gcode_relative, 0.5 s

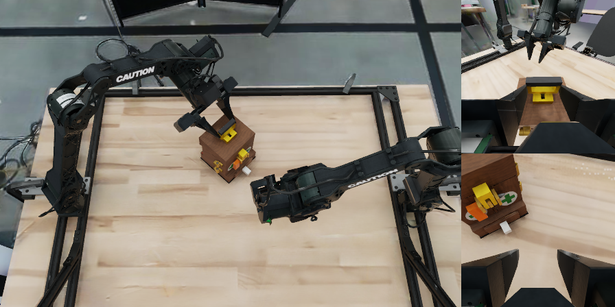R 46 -101 116, 62 19 -76, 27 -96 -2, 44. L 155 42 178, -60 -62 -51, -71 70 0, 52. Camera -309 19 1022, 42 1 -91, -1 -100 -1

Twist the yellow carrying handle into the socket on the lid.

T1 G91 G1 X0.0 Y0.0 Z0.0 A0.0 B0.0 C0.0 S43.9
T2 G91 G1 X-0.2 Y0.0 Z-1.2 A0.0 B0.0 C0.0 S63.2
